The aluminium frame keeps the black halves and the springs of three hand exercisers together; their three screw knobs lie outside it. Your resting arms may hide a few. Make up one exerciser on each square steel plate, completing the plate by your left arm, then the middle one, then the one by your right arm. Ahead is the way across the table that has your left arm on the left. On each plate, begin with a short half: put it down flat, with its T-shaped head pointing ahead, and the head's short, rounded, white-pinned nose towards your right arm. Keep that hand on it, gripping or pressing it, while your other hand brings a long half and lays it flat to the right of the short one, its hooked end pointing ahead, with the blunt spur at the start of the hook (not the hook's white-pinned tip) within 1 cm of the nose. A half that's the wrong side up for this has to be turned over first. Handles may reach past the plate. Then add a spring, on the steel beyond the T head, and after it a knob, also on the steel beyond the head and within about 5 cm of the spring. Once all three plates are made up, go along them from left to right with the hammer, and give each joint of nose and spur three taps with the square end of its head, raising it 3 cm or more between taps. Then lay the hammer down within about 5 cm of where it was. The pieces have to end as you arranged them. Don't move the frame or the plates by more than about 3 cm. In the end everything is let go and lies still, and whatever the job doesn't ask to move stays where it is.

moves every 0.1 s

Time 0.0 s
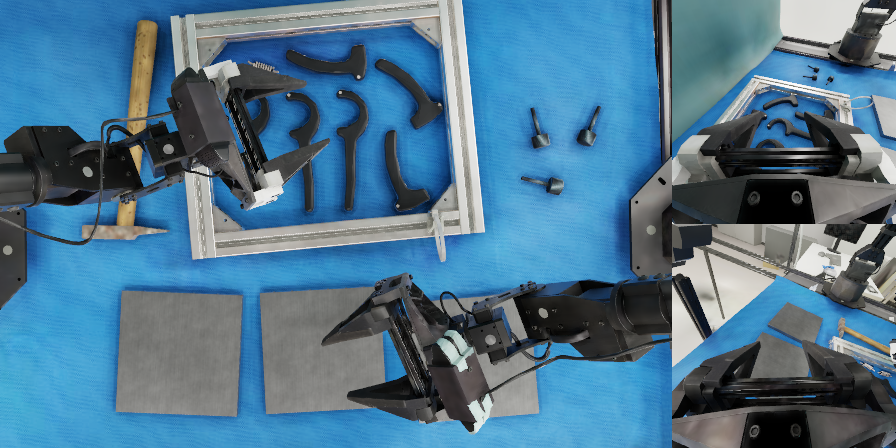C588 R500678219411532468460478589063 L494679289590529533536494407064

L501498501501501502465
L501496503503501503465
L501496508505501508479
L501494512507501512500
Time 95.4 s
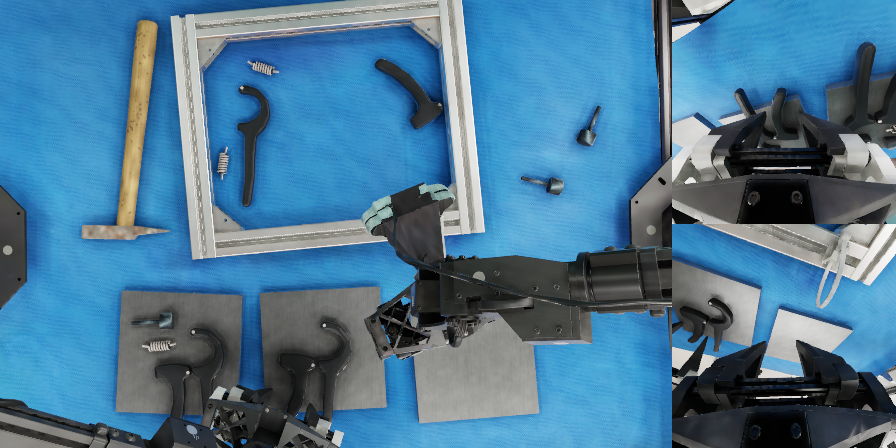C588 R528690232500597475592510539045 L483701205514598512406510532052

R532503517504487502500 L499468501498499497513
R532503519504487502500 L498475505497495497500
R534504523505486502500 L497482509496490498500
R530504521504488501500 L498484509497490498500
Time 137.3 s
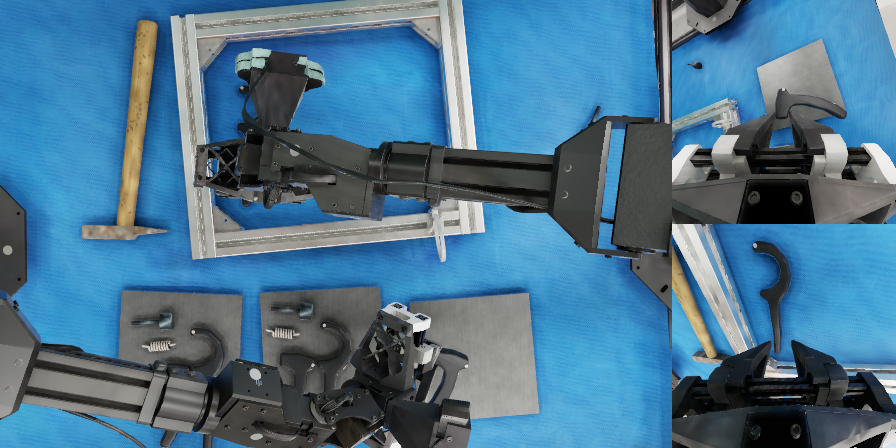C588 R476702274477597500597523493030 L528688220565575512486527405019

R497498499 L516505477480488500490
R497499500 L516504477480489500490
R498499500 L512498483487493499490
R498498499 L511497487489494499490
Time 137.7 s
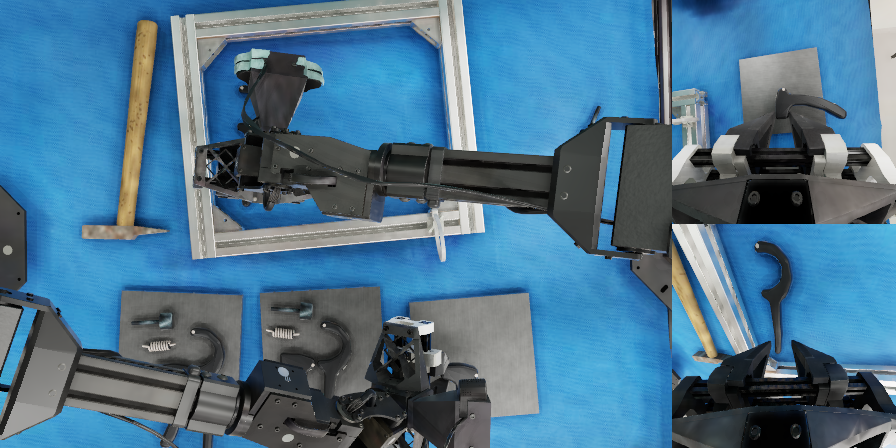C588 R475702274476597500597524493030 L531694215561579506500508400019

L510497488489493499490
R498498500 L509495490491495498490
L508492493495498498490
L508490495497499497490
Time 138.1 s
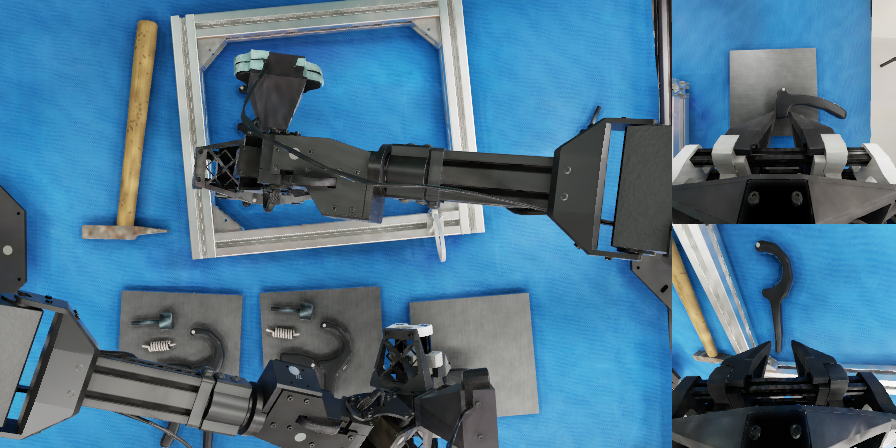C588 R475702274476597501597524494030 L533697212559581503506500400019

L506493497498500497490
L505494497499501497490
L505493498499501497490
L505495498
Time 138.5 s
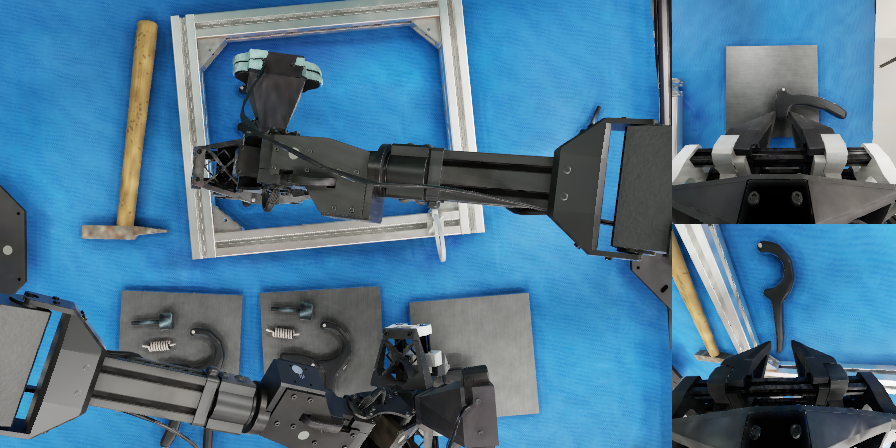C588 R475702274476597501597524494030 L533700212558581503507499400019

L505495498500502498490
L504495499
L505492499500501497490
L506489499500501497490
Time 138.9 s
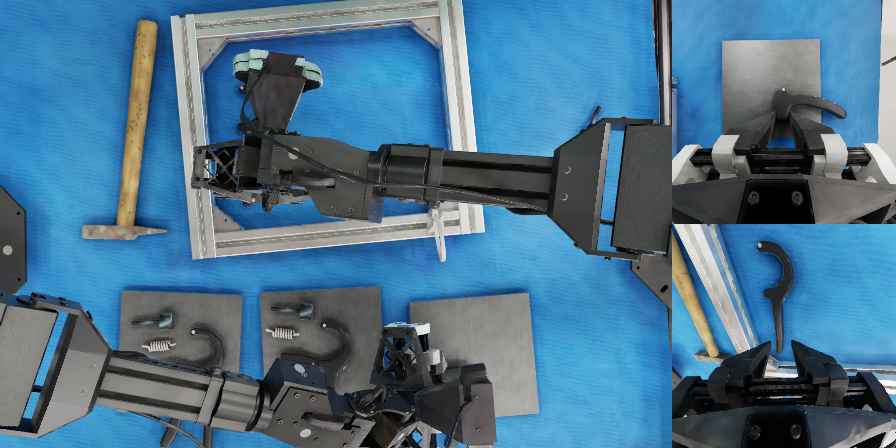C588 R475702274476597501597524493030 L532702212557582503507499400019

L505488499500502497490
L506487498500502497490
L506487498500502497490
L505487499500501497490
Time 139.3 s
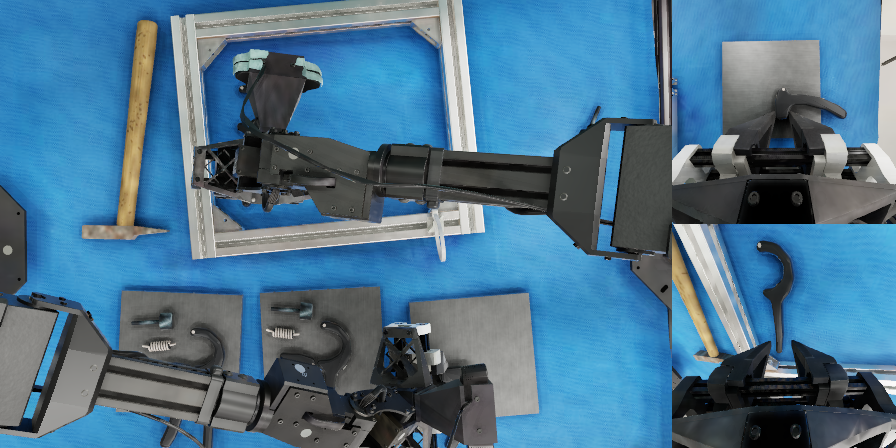C588 R475702274476597501597524493030 L533702212558582503507499400019

L505488499500501497490
L504490499
L503490499
L503491499
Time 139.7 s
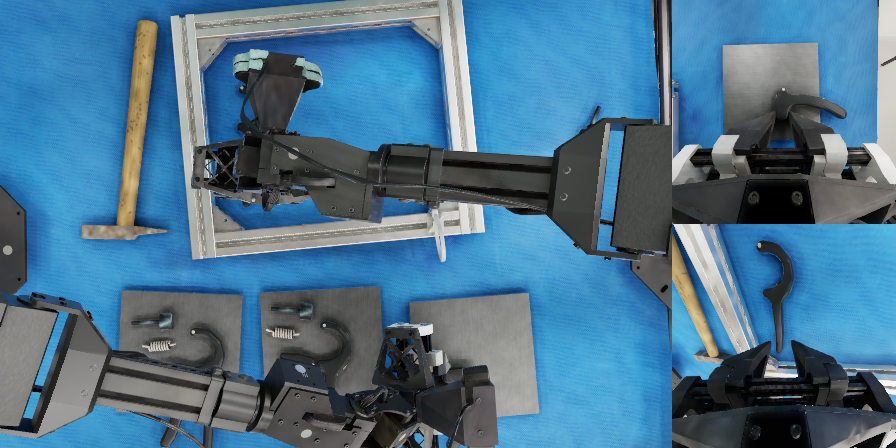C588 R475702274476597501597524493030 L533701212558581503506499400019

L502493499
L502493500
L501494499
L501496500
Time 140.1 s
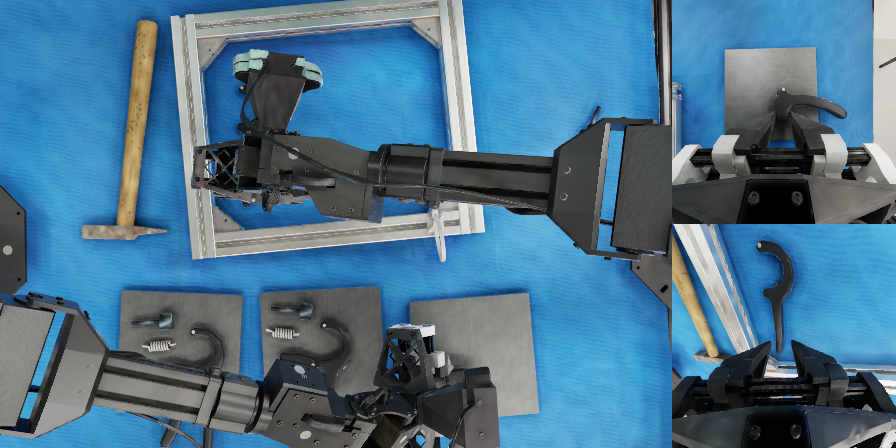C588 R475702274476597501597524493030 L534699212559580503506499400019

hold
hold
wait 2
R500505495504503495500
R499510491507505491500
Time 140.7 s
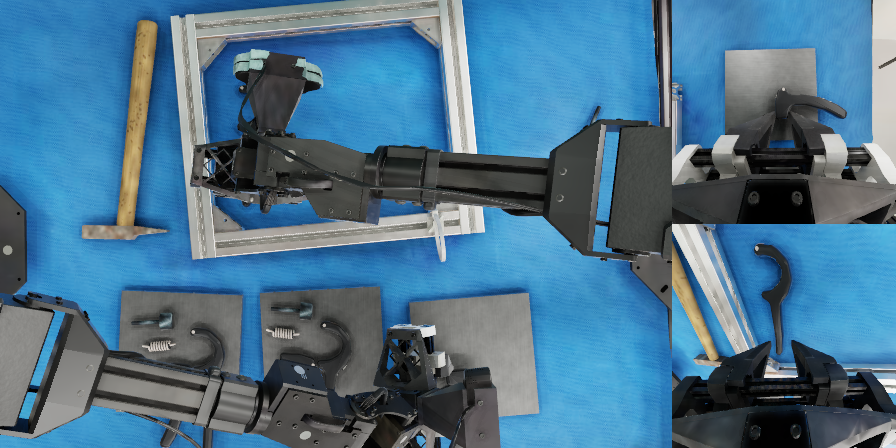C588 R475703274479598504597521490030 L534699212560580503506499400019

R498508489506503492500
R497504487507503494500 L499502500
R497502490507504494500 L499503502
R497500493506503495500 L499504501
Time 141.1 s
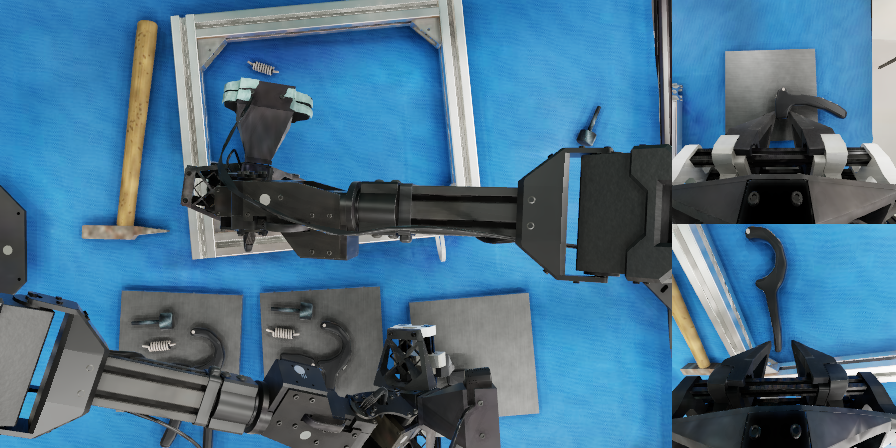C588 R474704271487598511598515487030 L534699212560580503506499400019

R497503496504501497500 L499507502
R497505500 L498509502
R497507503501501501500 L498512501
R497507503 L497515501
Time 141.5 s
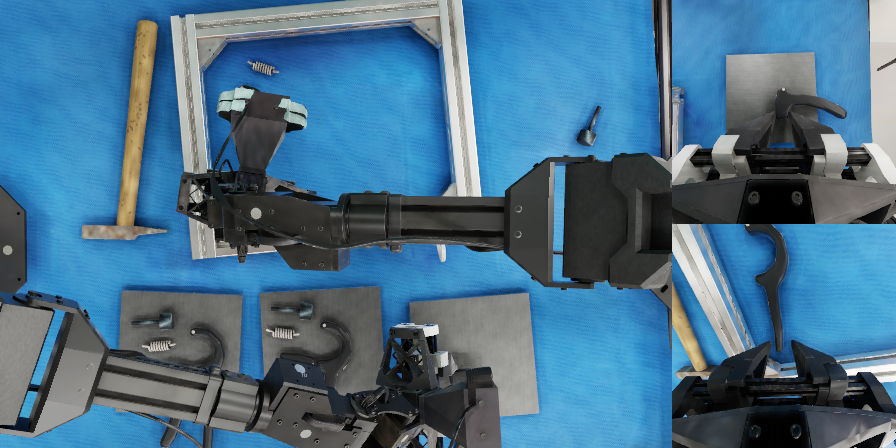C588 R473706269489598514598513486030 L535699212561579502505499400019

R497504503 L496515501
R499503503 L495515501
R500501503 L494515501
R500500503 L494515501
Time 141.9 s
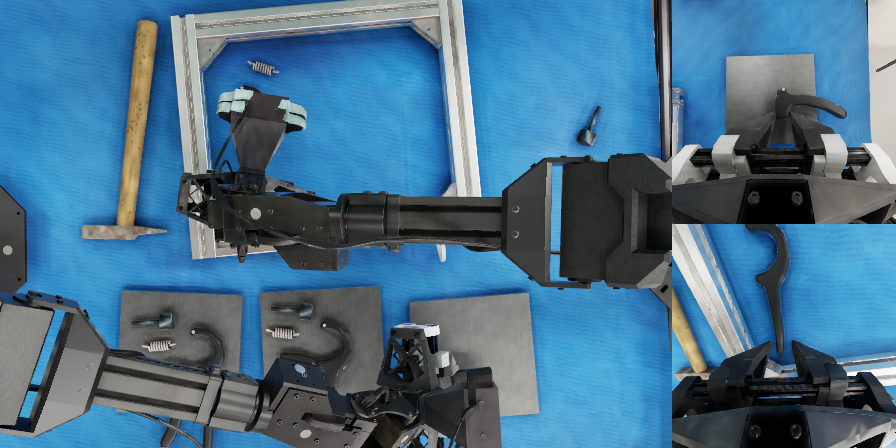C588 R473707269489598514598513486030 L535698212562579502505498400019

R500500502 L495516501
R500500503 L494516501
L495514501
L497510500
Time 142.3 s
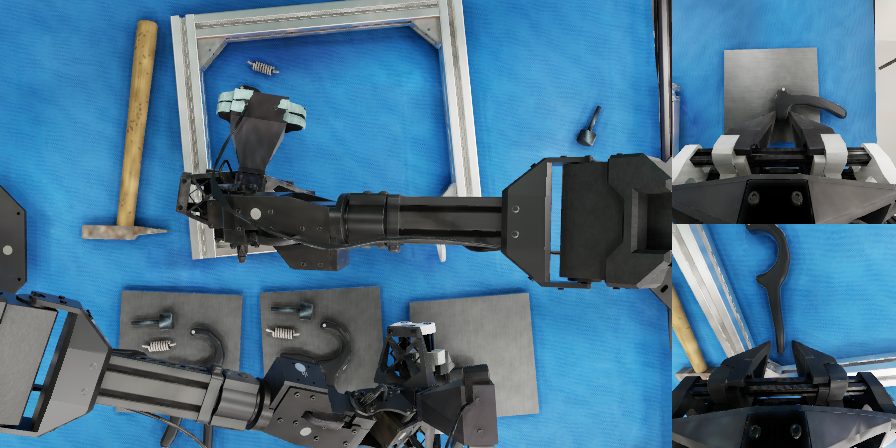C588 R473707270488598515598514486030 L534701212561580503506499400019

L498505500
L499503500
hold
hold
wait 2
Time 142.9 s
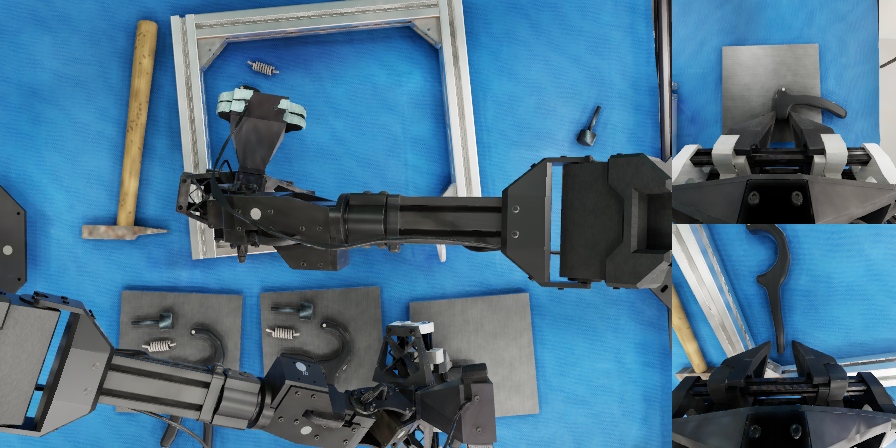C588 R473707270488598515598514486030 L534702212560580503506499400019

R500500500500500500470
R500500500500499500470
R500500501500500500485
R500500500500500500490
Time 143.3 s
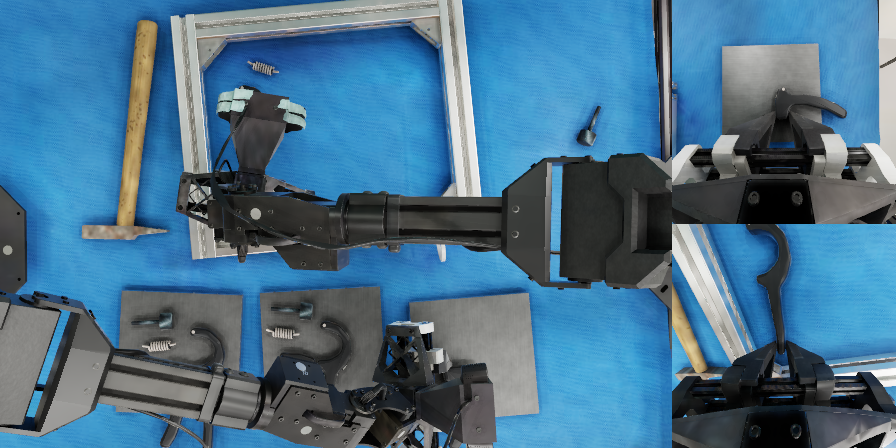C588 R473707270488598515598514486011 L534702212560580503506499400019

R500500500500500500490
R500500500500500500490
R501493500
R502485500
R502470499 L500501500
R501457499500500503490 L500501500
R505449500500500503490
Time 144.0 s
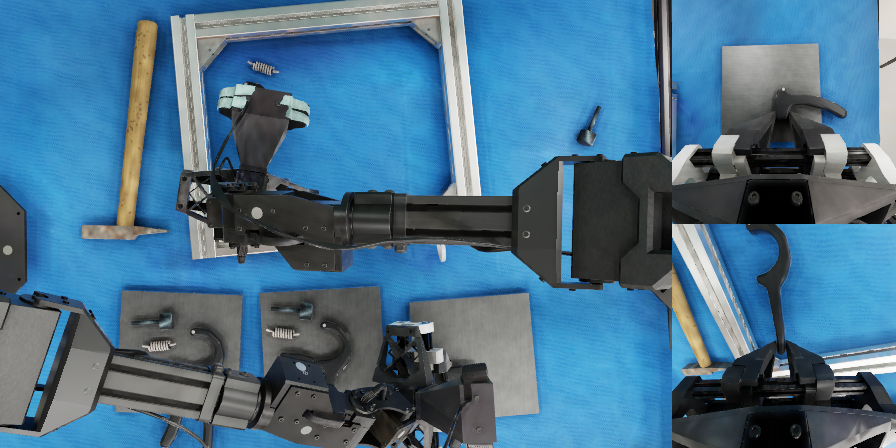C588 R474702270490598515598512485011 L534702212560580503506499400019

R511448499
R511465498
R518472497500498500490
R526473496
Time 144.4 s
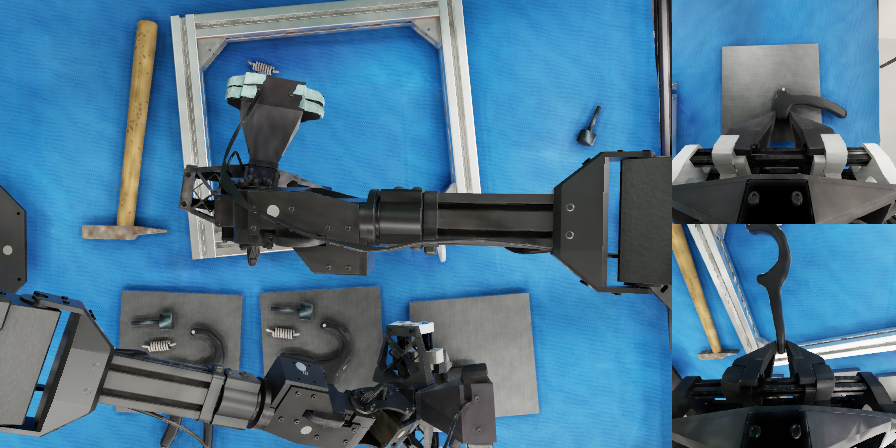C588 R479689269489598515598514485011 L534702212560580503506499400019

R528471496
R532477496
R537484494
R539488494500498500490
